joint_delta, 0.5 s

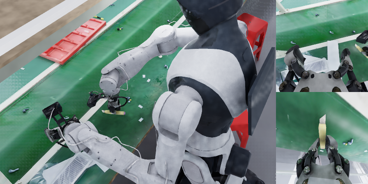R joints -8 -98 -14 -57 6 41 68, 394 85 43, 0 0 -100, 45 -90 0, 18. L joints 87 -75 -113 -117 58 -25 -64, 463 358 192, 80 -19 -57, -24 -97 -1, 120. Camera -159 694 1102, 37 -56 -74, -83 -55 0

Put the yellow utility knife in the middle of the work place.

R513594498370499528489482
